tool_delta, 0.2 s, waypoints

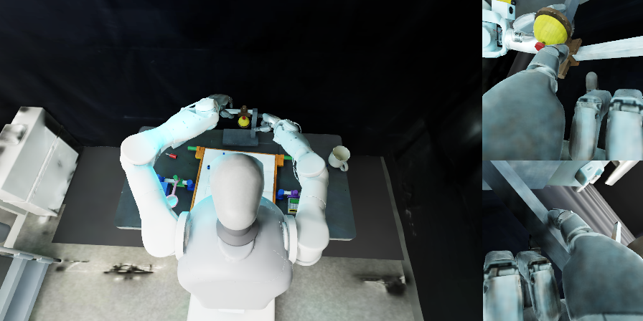R 75 1153 831, -70 70 8, -12 0 -99, 23, tips -45 -81 198, -43 -113 198, -24 -78 97, -3 -79 92, 16 -86 81. L -43 992 798, 36 92 16, -15 -11 98, 39, tips -48 75 195, -46 124 196, -24 80 99, -4 81 93, 14 86 82. Camera 1281, 1 88 47, 100 -1 0

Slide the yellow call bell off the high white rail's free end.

R500500500500500500489t500500500i500500500 L449515508500499501498
